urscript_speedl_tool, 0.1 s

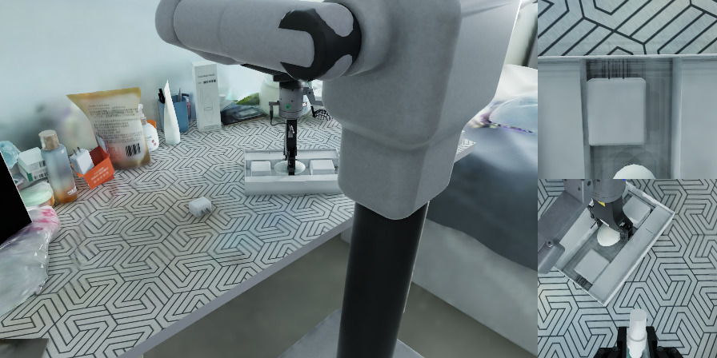R 185 379 1162, -44 83 -35, -63 0 78, 16. L 55 577 1002, 0 100 -1, 6 -1 -100, 51. Camera 613, 0 52 85, 100 0 0

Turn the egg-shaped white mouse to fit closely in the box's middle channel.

speedl(in_tool([0.000, 0.000, 0.000, 0.00, 0.00, 0.00]), a=5) # right
rq_move(251) # right
speedl(in_tool([-0.016, 0.002, -0.098, 0.01, -0.05, 0.60]), a=5) # left
rq_move(121) # left
